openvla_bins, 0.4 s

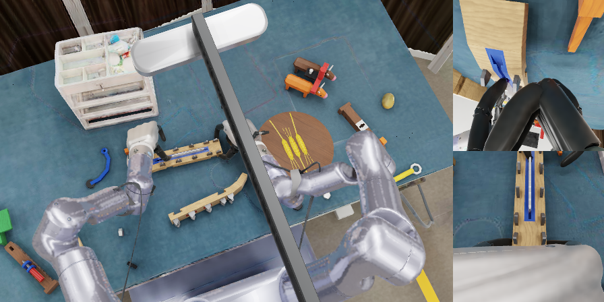R -18 -10 1337, -67 43 60, -28 -90 33, 44, tips -15 94 119, -32 126 144, -31 74 86, -43 74 67, -58 71 57. L -165 -7 1314, 66 23 71, -26 -82 51, 54, tips 24 89 127, 45 129 145, 34 77 77, 47 83 63, 62 81 51. Camera 1262, 0 -35 -94

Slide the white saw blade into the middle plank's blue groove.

127 129 128 128 127 127 0 128 128 128 128 128 128 128 128 128 128 128 128 128 128 128 133 128 129 128 128 128 160 128 128 128 128 128 128 128 128 128 128 128 128 128 128 128
